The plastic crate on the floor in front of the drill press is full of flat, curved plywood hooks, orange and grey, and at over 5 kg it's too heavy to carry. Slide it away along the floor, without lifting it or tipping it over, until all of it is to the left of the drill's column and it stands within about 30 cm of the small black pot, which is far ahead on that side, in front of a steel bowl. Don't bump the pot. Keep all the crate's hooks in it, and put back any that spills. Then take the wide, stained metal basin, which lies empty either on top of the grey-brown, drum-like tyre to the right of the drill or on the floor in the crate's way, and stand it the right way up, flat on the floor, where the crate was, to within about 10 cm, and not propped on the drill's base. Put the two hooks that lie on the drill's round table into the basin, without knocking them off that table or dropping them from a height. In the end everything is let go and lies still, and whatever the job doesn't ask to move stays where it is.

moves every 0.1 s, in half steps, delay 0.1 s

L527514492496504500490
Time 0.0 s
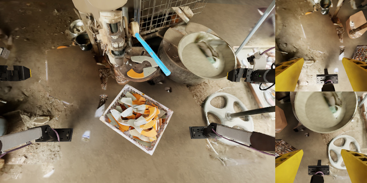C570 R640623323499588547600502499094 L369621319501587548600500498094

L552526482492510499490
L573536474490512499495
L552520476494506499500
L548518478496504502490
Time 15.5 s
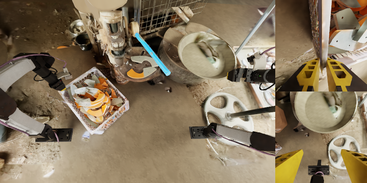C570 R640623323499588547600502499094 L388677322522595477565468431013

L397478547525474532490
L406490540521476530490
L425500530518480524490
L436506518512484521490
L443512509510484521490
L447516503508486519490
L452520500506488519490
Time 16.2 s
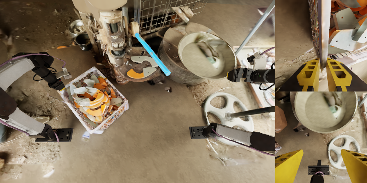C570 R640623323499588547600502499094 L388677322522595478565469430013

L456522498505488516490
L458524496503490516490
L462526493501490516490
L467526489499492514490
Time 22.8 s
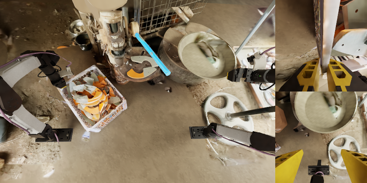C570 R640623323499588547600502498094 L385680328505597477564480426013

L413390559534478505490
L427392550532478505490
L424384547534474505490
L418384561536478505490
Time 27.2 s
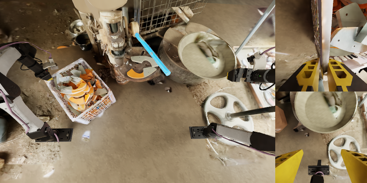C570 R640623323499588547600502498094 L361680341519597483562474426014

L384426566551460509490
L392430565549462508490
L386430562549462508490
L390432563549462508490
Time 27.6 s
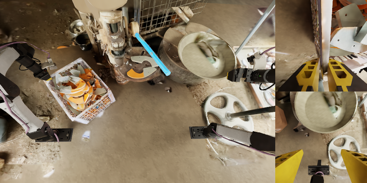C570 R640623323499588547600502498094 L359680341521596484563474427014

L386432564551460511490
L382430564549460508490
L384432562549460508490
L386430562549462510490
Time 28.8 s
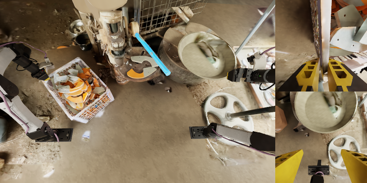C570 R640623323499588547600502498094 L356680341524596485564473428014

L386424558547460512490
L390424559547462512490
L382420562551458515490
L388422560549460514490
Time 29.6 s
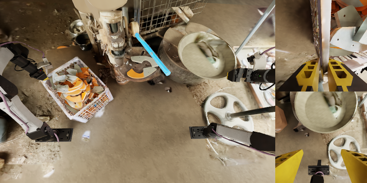C570 R640623323499588547600502498094 L354680342525596486565473429014

L395420555547462516490
L389416552545462516490
L391416553545462516490
L391416551545462516490
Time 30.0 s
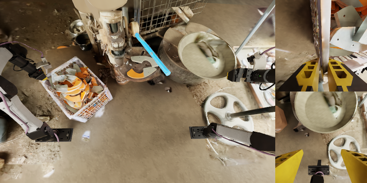C570 R640623323499588547600502498094 L352680342525596487565473429014

L387412548545460516490
L391412547543460516490
L393412547543460518490
L388408542543460518490
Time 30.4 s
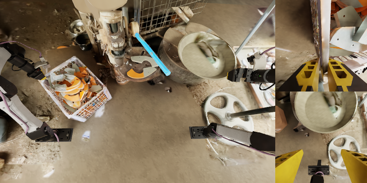C570 R640623323499588547600502498094 L350680342526596487565473429014

L392408541543460518490
L396408541543460518490
L390406537541458518490
L394406537541460518490
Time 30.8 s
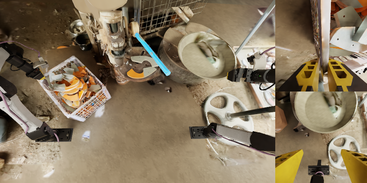C570 R640623323499588547600502498094 L349680343526596488566473430014

L396406537541460518490
L390402539544456520490
L396406539543458518490
L401406535541458518490
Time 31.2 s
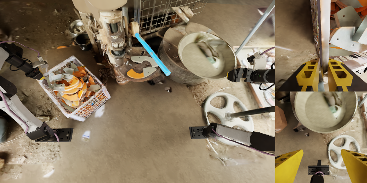C570 R640623323499588547600502498094 L348680343526596488566473430014

L393402533541458518490
L393402533541458518490
L395402533540458520490
L399402533540458520490
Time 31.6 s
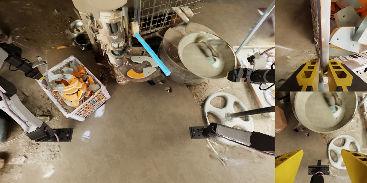C570 R640623323499588547600502498094 L347680343526596488566473430014

L395398535542456520490
L401402535542458520490
L403402534540458520490
L403402534540458520490
L395398531538458519490
L395398531538458519490
L395398531540458520490
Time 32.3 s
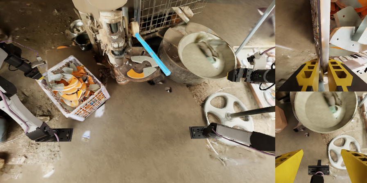C570 R640623323499588547600502498094 L346680343526596489566474430014

L401398529538458519490
L397394529540454520490
L403398530540456520490
L397396527538456519490
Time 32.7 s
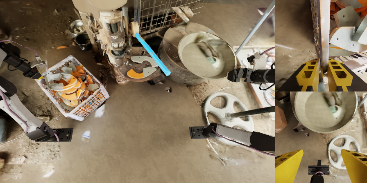C570 R640623323499588547600502498094 L345680343526596489566474430014

L399396527538456519490
L399396527538456521490
L403396526538456521490
L397390525540454522490
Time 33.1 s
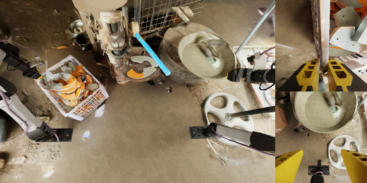C570 R640623323499588547600502498094 L344680344526596489566474430014

L403394526538456519490
L405396526538456519490
L405396526538456519490
L405396526538456519490
L405396526538456519490
L407396526538458521490
L407396526538458521490
L407396526538458521490
L407396526538458521490
L500500500500500500490
hold
L496496500
L496496500
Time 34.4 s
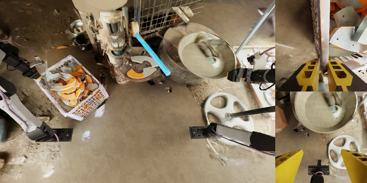C570 R640623323499588547600502498094 L343680344526596490566474430014

L496496500502496500520
L496496500502496500520
L496496498500496500517
L507494489
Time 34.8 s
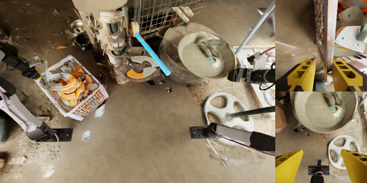C570 R640623323499588547600502498094 L342680345525597492568477430033

L509494491
L509494491
R513516511499512510491 L503468492507498509500
R526534520498524520491 L496444496518496520500
R536546529498532528487 L496416496524496528500
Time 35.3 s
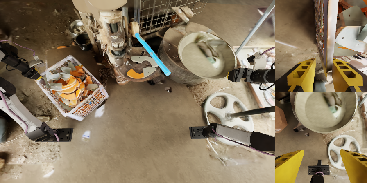C570 R640623323499588547600502498091 L341680345525597492568477431033

R535550535497532532491 L489396511533496535500
R523536534502526526495 L486412523531496531500
R521534536504526528491 L490424517529488517500
R525536536505530531491 L491430511526478500500
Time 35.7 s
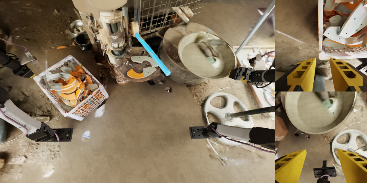C570 R647631326496590544597513481078 L342665342514599503572492431033

R521530530504524526495 L491444511522480496500
R525536532504526528491 L493428505527474492500
R527538535503528530491 L496410500533468491500
R520532528504522524495 L500422504531474493500
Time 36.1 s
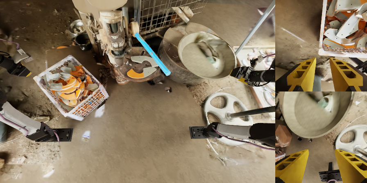C570 R652637330491589545590526466063 L342657340515598511580494440033

R528538529504526526491 L500416498533472493500
R529540531505530531491 L503418494533468489500
R537546535505534537487 L502442500525474490500
R543554536505538539491 L499464506518484496500
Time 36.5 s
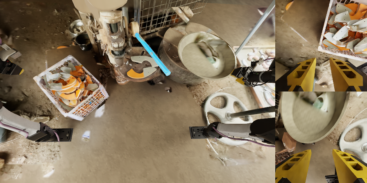C570 R658643333487588547580537453051 L342645337516596525588497453033

R543554538504536541495 L501486516514494497500
R541550538506536541500 L498496520510498499500
R525530530508524529500 L496496518510500501500
R520528526508522529500 L494496518510500503500
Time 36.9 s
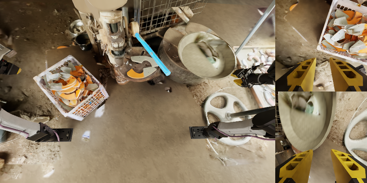C570 R666652337482585549562549438044 L342642336517595528590496457033

R518526524506520527500 L495496516510500503500
R520530524506520529500 L495496514508500503500
R515528517504516522500 L497494512508500503500
R511524513504514520500 L497492508506500503500
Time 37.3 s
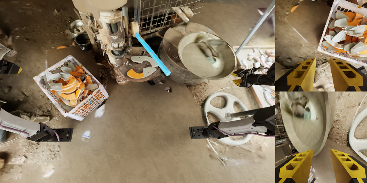C570 R670656339478582553549556433044 L342643338517594530590497457033

R507518513504510518500 L500494504
R509518513503510516500 L500496500
R509522511503510516500
R507520511503508516500
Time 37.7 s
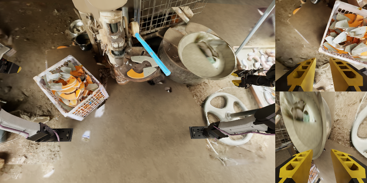C570 R672659341476580555541560431044 L342642338516593532590499457033

R507518511503508516500
R507520511503508516500
R503516508501506514500
R499510506501504510500
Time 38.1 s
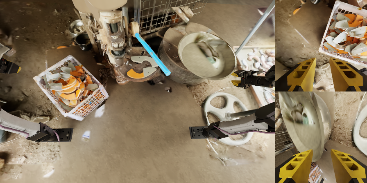C570 R674661342475579557535562430044 L342642338516593532590499457033

R498508504501502508500
R498506504501500506500
R496506504501500506500
R496506502501500506500
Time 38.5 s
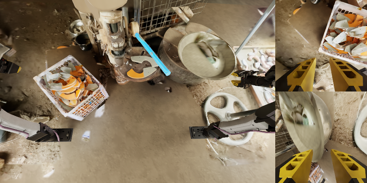C570 R674661342475578557533562429044 L342642338516593532590499457033

R498506502
R498506500
R498504500
hold
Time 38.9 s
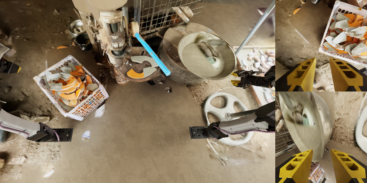C570 R674662342473577558532564430044 L342642338516593532590499457033

hold
hold
R492524517
R485546537
R489544535
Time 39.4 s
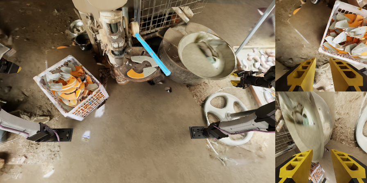C570 R674663343473577558531564430044 L342642338516593532590499457033

R484550545
R487548551
R492536541503502494500
R495538540501502494500
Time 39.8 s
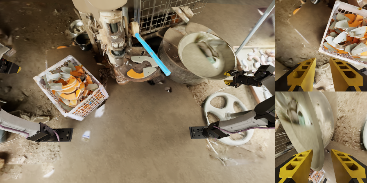C570 R670672349470576557530564430044 L342642338516593532590499457033

R499536536501504492500
R502524528501504492460
R502516518501502492460
R507504511501502492478
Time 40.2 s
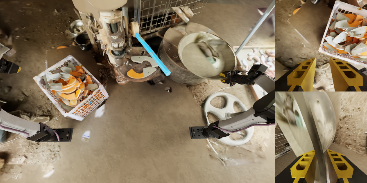C570 R668677353470576558530565430016 L342642338516593532590499457033

R508504505499504494491
R508504503496504496491
R508504503496506496492
R508488505510506501492
R506470505521504508492
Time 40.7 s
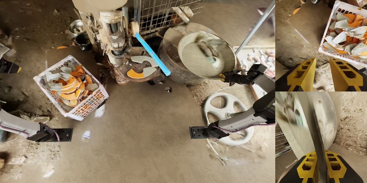C570 R668677354470575558531566431009 L342642338517593532590499457033

R506432505525504510492
R503392506525504510492
R505394507521504510492
R505398507521504510492
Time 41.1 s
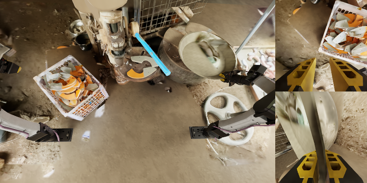C570 R668676354470574560530567433008 L342642338517593532590499457033

R503406510523502508492
R501412514524500506492
R501412516524498504492
R501412516526498504492
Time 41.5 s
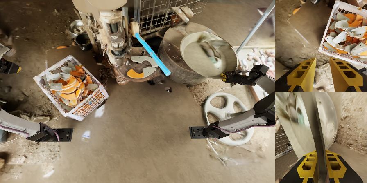C570 R668675353470574560528567431008 L342642338517593532590499457033

R501418516526498504492
R498430520526496502492
R493440530528490498492
R489446535529484494492
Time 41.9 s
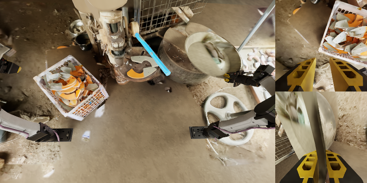C570 R671671350471574560520566428008 L342642338517593532590499457033

R485454533527482494492
R483464529524482496492
R482472524522484500492
R486482517516488501492
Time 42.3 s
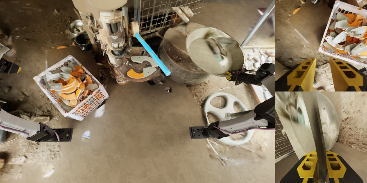C570 R671666353472571564524570433008 L342642338517593532590499457033

R491488509510494503492
R498496504
hold
R502504496
